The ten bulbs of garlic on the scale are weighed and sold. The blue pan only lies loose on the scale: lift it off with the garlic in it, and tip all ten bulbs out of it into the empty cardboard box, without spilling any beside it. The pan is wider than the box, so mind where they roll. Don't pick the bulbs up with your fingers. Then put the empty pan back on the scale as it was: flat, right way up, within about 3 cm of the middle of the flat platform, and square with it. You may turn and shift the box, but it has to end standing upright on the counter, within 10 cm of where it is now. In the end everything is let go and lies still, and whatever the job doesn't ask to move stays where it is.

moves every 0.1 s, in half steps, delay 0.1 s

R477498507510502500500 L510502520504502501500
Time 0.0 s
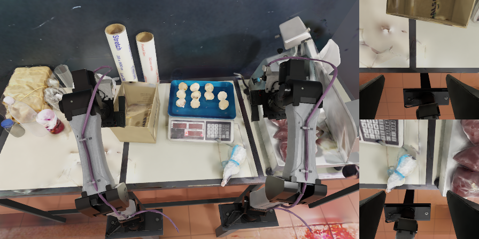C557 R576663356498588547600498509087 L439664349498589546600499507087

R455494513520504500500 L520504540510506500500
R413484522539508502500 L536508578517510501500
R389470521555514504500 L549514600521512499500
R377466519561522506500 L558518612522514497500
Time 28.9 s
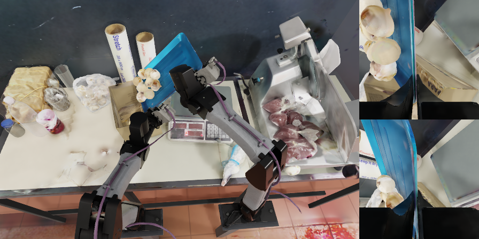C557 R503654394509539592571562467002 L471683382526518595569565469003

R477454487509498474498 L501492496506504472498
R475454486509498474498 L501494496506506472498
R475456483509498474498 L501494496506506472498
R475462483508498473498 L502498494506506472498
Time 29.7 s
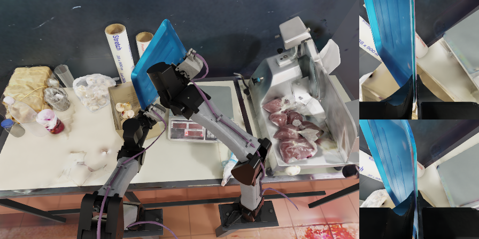C557 R493642390515525596583549474002 L468678382526499596583552478003

R483498492499500474498 L512528494494510475498
R495504496497500480498 L515528497492510481498
R500510500497500485498 L517530498491510486498
R502514501495500486498 L517532498488510489498
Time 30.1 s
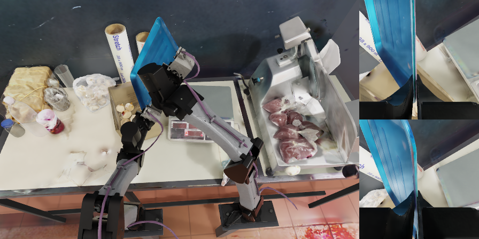C557 R491639389516522596586545475002 L468677382526495596586547479003

R500516500494500488498 L514532498488510489499
R500516500496500489498 L514532498489510492499
R502514501496500489498 L513530500490508493499
R502512501496500492498 L508524499492506494499
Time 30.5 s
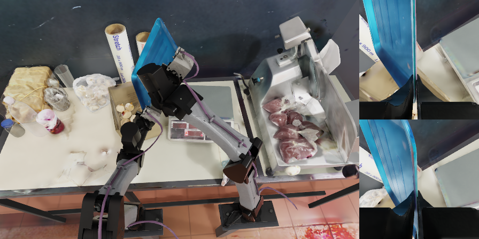C557 R491640389517523596587543475002 L469678382528495596587544477003

R500508500498500493498 L506520499492504497499
L503512500
L502506501
L500504500
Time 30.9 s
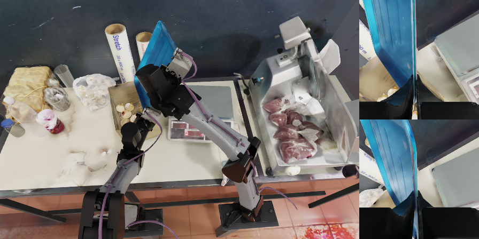C557 R491642389518523596588540474002 L470680381530497595587542474003

R501496498 L499504502
R501496498
R501496498
R520500500498500506498 L508500503498502509499
R537502501497504513498 L516498505497504513499
R579516502495508529498 L540490513497510530499
R623512501498514546498 L560474521502514544499
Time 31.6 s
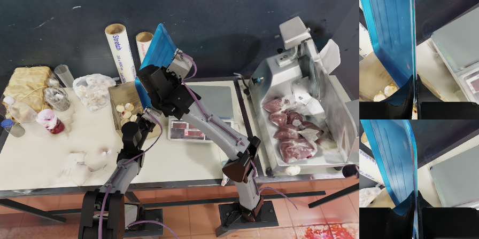C557 R494647391519527594587540471003 L472685381533506594585542468003

R651506497499518560498 L575452530508518556499
R655508495499520564498 L575446530511518561499
R643522494498518569498 L571452532511518561499
R632536495498518569498 L566458533510518563499
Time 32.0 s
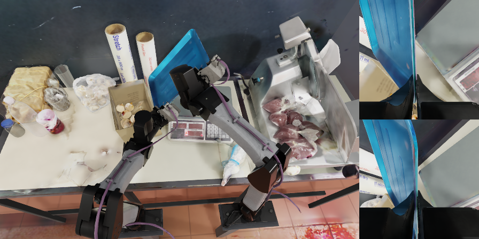C557 R519652391523536591569560459003 L487682384543519588565561455003

R616558493498518572498 L556474532510516563499
R602572492498518572498 L550484533510516563499
R577596488498518569498 L534508531511516561499
R556612490497518566498 L521524531511516558499
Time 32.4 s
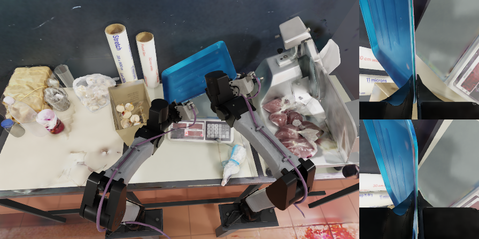C557 R538666391521545587543575450003 L497684387546535581537575446003

R530624487499516560498 L505542526510514553499
R514630488499516557498 L495554526510514550499
R507624485498514552498 L493554522509512544499
R499622484496514548498 L493560520508512539499
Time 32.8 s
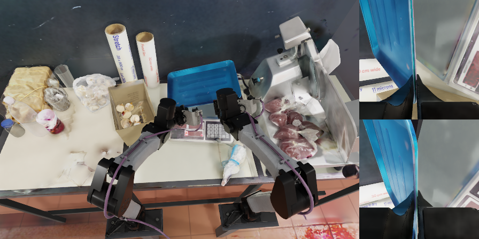C557 R542687391516551584519582447003 L497696390543547577513581443003

R494612485497510540498 L492558517507510533499
R491608488495508536498 L489562514505508529499
R487598490494504531498 L490560510503504522499
R486584492493502525498 L490556510502502517499
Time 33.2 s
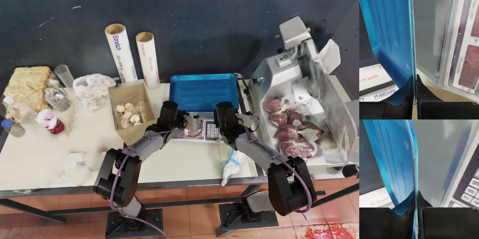C557 R542703390515553584505584446003 L497706392541552575500582443003

R489562494495500519498 L492540507504502511499
R489544494495500516498 L492528507504500508499
R490528493496498515498 L495514504505500506499
R493520492497498513498 L496508502505500506499
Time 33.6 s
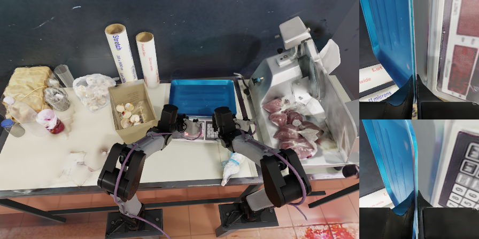C557 R541709390514555582502583444003 L496711393540553575498582443003

R493518492499498512498 L496506502504500505499
R492518491499498512498 L496504502502500507499
R492518491499498512498 L496504502502500507499
R494518491499498512498 L496504502504500505499
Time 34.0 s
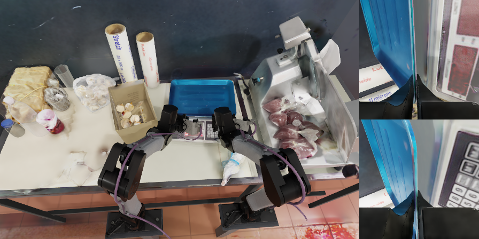C557 R541710390514554583501583445003 L496711393540553575497582443003

R494514491497498510498 L497504500
R495510494497498508498
R494506495
R495504496
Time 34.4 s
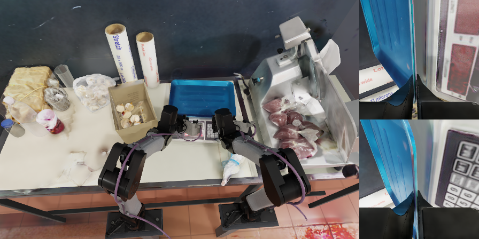C557 R541711390512555582498583444002 L496711393540553575495583444003

R495504496
R497502498
hold
hold
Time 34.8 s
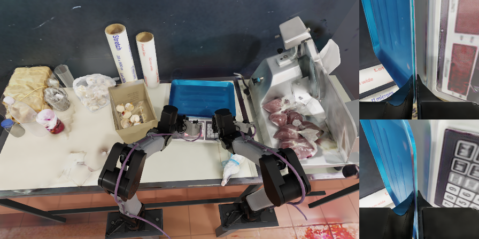C557 R541711389512556582497583444002 L496711393540552575495583445003

hold
R498500499500498500520 L497502500500498500521
R498500499500498500520 L497502500500498500521
R500500500501498498516 L501502498498500499516
R504502498 L507496498
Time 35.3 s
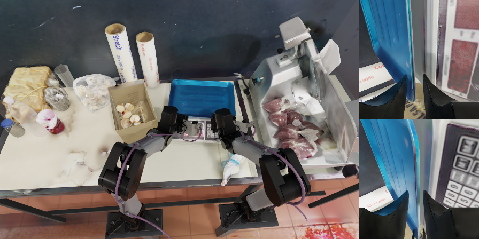C557 R540711390509555583497583445021 L495712394537553576493583445022

R507504498 L508494499498502493500
R507506498 L508494499498502493500
R505496486498502499509 L507486488499502494509
R504486475498502499509 L505476476499502494509
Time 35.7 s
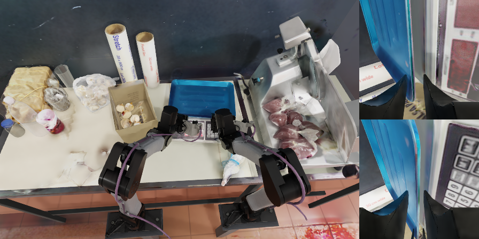C557 R540711389509555583498583444025 L494712393537553576494583445026

R503466457498504499506 L503458457501502496505
R501454446 L502442438
R496446439 L505426434504502495500
R496446439504504501500 L501420436506500495500
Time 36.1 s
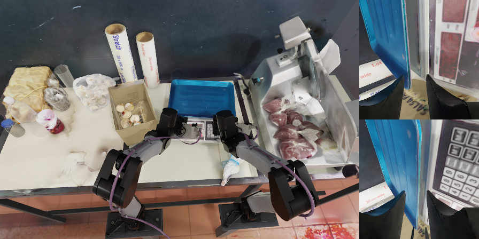C557 R540704381509557582500582443030 L494707385538555574493582443031

R498458450503506502500 L498434446505498496500
R499468462502506501500 L496450456505498496500
R501486478502506501500 L498470473
R502490494502506501500 L498482483
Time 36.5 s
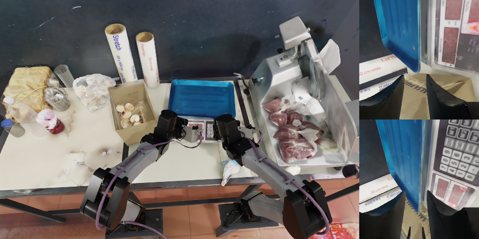C557 R539698374509556582499583444030 L494700379539553575494583444031

R501496498 L498490489
L499490492
L499488492
L500488493
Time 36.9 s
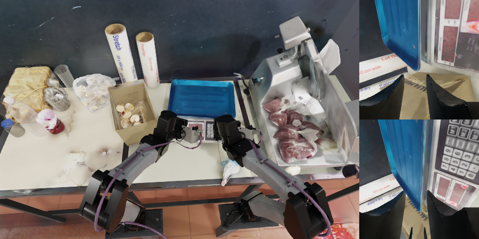C557 R539698373510556583499583444030 L494699378539553575494583444031

L499490494
L500494497
hold
hold
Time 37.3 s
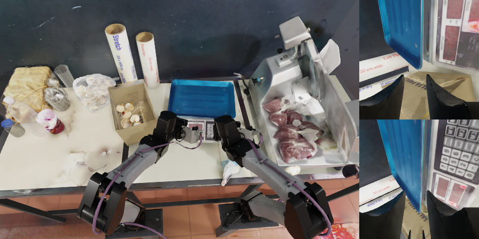C557 R540698373511556582498583444030 L494698377539552576495583445031

hold
hold
hold
R499498502
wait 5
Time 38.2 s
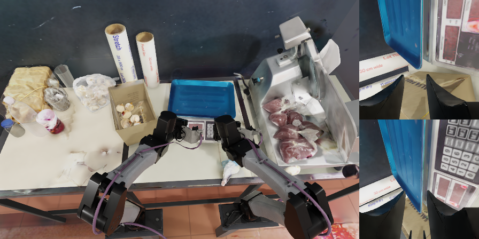C557 R540698373511555582497583444030 L494698377539552576495583445031

hold
hold
hold
hold
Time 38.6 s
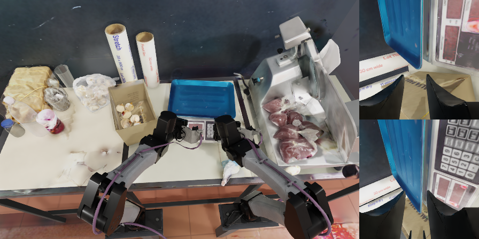C557 R540698373511556582497583444030 L494698377539552576495583445031

hold
hold
hold
hold
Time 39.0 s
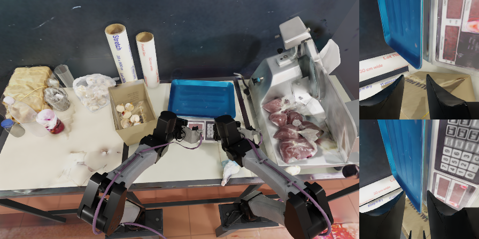C557 R540698373511556582497583444030 L494698377539552576495583445031

done
